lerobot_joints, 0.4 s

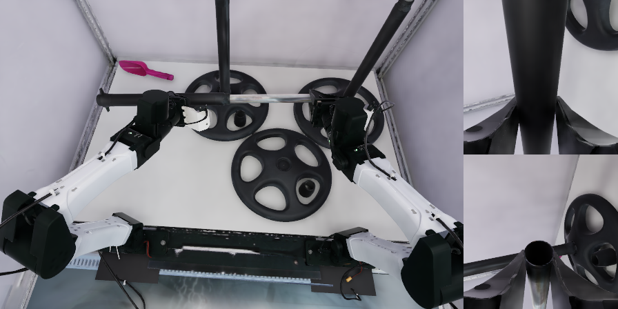R joints 17 68 43 8 17 90, 390 -201 244, 96 -1 -27, -27 -9 -96, 25. L joints -23 70 46 -1 -7 77, 380 209 215, 88 -23 -42, -44 -7 -89, 37. Camera -107 9 825, 46 2 -89, 6 -100 0
{"right_j1.pos": 17.4, "right_j2.pos": 68.2, "right_j3.pos": 43.1, "right_j4.pos": 8.1, "right_j5.pos": 16.6, "right_j6.pos": 90.3, "right_grip.pos": 28, "left_j1.pos": -22.9, "left_j2.pos": 70.1, "left_j3.pos": 45.9, "left_j4.pos": -1.4, "left_j5.pos": -6.9, "left_j6.pos": 76.7, "left_grip.pos": 41}

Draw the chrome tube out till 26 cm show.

{"right_j1.pos": 16.9, "right_j2.pos": 68.4, "right_j3.pos": 43.2, "right_j4.pos": 7.8, "right_j5.pos": 16.4, "right_j6.pos": 90.3, "right_grip.pos": 63, "left_j1.pos": -23.0, "left_j2.pos": 70.2, "left_j3.pos": 46.1, "left_j4.pos": -1.5, "left_j5.pos": -7.1, "left_j6.pos": 76.9, "left_grip.pos": 0}
